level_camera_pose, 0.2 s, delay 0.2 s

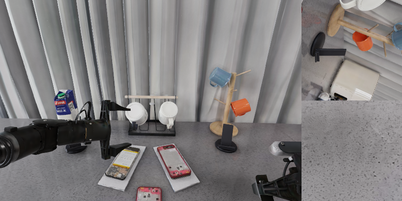R 308 356 307, 1 76 65, 100 -3 2, 99. L -79 283 461, 74 29 61, -1 -90 44, 99. Camera 476, 0 39 92, 100 0 0
R577589327501576565600497502099 L480571365574529561499410544099

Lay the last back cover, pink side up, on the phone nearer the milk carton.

R577586330500571570600499500100 L480571365574529561499410544100
